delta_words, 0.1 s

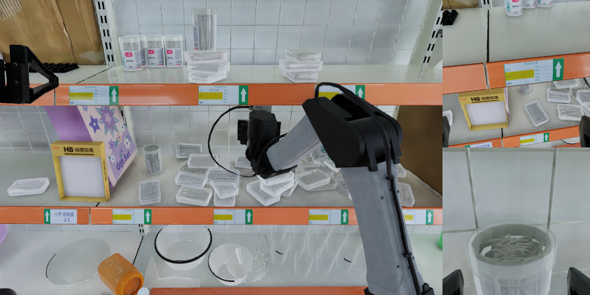R 120 314 775, 16 -4 99, 99 -1 -16, 77. L -291 88 383, 14 33 93, 99 0 -15, 98. Camera 438, 0 46 89, 100 0 0

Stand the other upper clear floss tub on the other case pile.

R left 1 down 1 away 5 tipaway 0 close 1 L right 0 open 1
